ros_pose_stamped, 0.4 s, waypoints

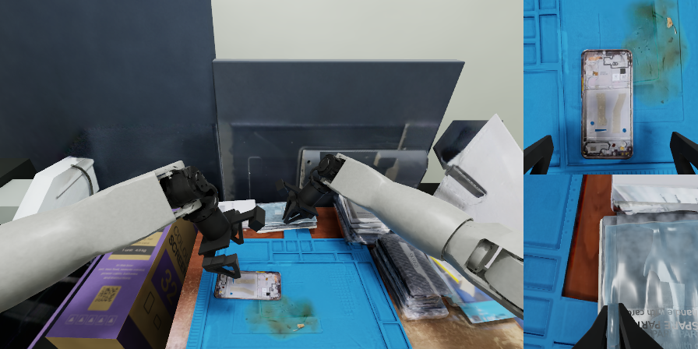R 737 -20 36, -7 57 -82, 99 12 0, 9. L 530 112 119, -1 -42 -91, -100 4 0, 90. Base. Camera 151 62 586, 84 -1 -55, 0 -100 0
right_pose: {position: {x: 0.7366, y: -0.0198, z: 0.0361}, orientation: {x: -0.634, y: -0.712, z: -0.200, w: 0.227}}
right_gripper: {position: 0.0087}
left_pose: {position: {x: 0.5298, y: 0.1121, z: 0.1190}, orientation: {x: 0.676, y: -0.705, z: 0.151, w: 0.154}}
left_gripper: {position: 0.0897}
base: {forward: 0.0000, left: 0.0000, turn_left: 0.000}

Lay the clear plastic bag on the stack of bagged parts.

right_pose: {position: {x: 0.7376, y: -0.0196, z: 0.0385}, orientation: {x: -0.633, y: -0.713, z: -0.204, w: 0.223}}
right_gripper: {position: 0.0000}
left_pose: {position: {x: 0.5294, y: 0.1112, z: 0.1216}, orientation: {x: 0.676, y: -0.704, z: 0.152, w: 0.154}}
left_gripper: {position: 0.0900}
